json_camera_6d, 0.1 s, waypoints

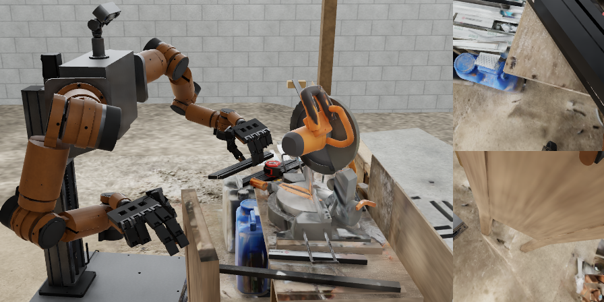R -151 263 1424, 54 81 24, 10 -35 93, 150, tips -94 -46 167, -184 -207 115, -161 -231 111, -37 -90 43, -19 -109 35. L 103 48 2264, 2 94 33, 87 15 -47, 37, tips -97 74 149, -105 126 146, -72 133 147, -36 90 43, -18 109 35. Camera 902, 0 -94 -34
{"right": {"position": [-0.151, 0.263, 1.424], "rotation": [-0.836, 0.478, 0.270, 0.102, -0.347, 0.932], "gripper": 0.150, "thumb": [-0.094, -0.046, 0.167], "index": [-0.184, -0.207, 0.115], "middle": [-0.161, -0.231, 0.111], "ring": [-0.037, -0.090, 0.043], "little": [-0.019, -0.109, 0.035]}, "left": {"position": [0.103, 0.048, 2.264], "rotation": [0.497, -0.294, 0.816, 0.868, 0.152, -0.473], "gripper": 0.037, "thumb": [-0.097, 0.074, 0.149], "index": [-0.105, 0.126, 0.146], "middle": [-0.072, 0.133, 0.147], "ring": [-0.036, 0.090, 0.043], "little": [-0.018, 0.109, 0.035]}}

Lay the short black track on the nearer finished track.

{"right": {"position": [-0.151, 0.263, 1.424], "rotation": [-0.836, 0.478, 0.270, 0.102, -0.347, 0.932], "gripper": 0.150, "thumb": [-0.094, -0.046, 0.167], "index": [-0.183, -0.206, 0.116], "middle": [-0.160, -0.231, 0.112], "ring": [-0.038, -0.091, 0.042], "little": [-0.019, -0.109, 0.035]}, "left": {"position": [0.103, 0.052, 2.266], "rotation": [0.505, -0.281, 0.816, 0.863, 0.161, -0.479], "gripper": 0.037, "thumb": [-0.097, 0.075, 0.149], "index": [-0.105, 0.126, 0.147], "middle": [-0.071, 0.132, 0.147], "ring": [-0.037, 0.091, 0.042], "little": [-0.019, 0.109, 0.035]}}
